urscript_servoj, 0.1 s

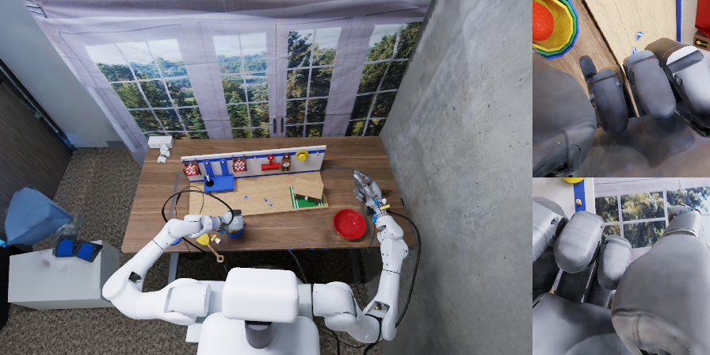R joints -70 -35 30 -107 60 -29 14, 560 -406 318, 55 80 23, -69 29 66, 58, tips -63 -124 245, -60 -193 245, -21 -128 155, -1 -126 152, 16 -134 143. L joints 60 65 9 -126 75 -43 -11, 416 141 99, 52 20 -83, 44 -90 6, 53, tips -78 141 218, -77 204 217, -33 154 119, -11 157 116, 4 170 108. Camera -157 -15 1381, 55 0 -83, 1 -100 0
servoj([-1.2142, -0.6036, 0.5172, -1.8680, 1.0526, -0.5121, 0.2445]) # right
rq_move(98) # right
set_thumb([-0.063, -0.124, 0.245]) # right
set_index([-0.060, -0.193, 0.245]) # right
set_middle([-0.021, -0.128, 0.155]) # right
set_ring([-0.001, -0.126, 0.152]) # right
set_little([0.016, -0.134, 0.143]) # right
servoj([1.0492, 1.1352, 0.1639, -2.2062, 1.3044, -0.7520, -0.1960]) # left
rq_move(111) # left
set_thumb([-0.078, 0.141, 0.218]) # left
set_index([-0.077, 0.204, 0.217]) # left
set_middle([-0.033, 0.154, 0.119]) # left
set_ring([-0.011, 0.157, 0.116]) # left
set_little([0.004, 0.170, 0.108]) # left

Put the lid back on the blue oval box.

rq_move(93) # right
set_thumb([-0.062, -0.124, 0.245]) # right
set_index([-0.059, -0.192, 0.245]) # right
servoj([1.1408, 1.1448, 0.0808, -2.1444, 1.2210, -0.7175, -0.1243]) # left
rq_move(103) # left
set_thumb([-0.078, 0.142, 0.218]) # left
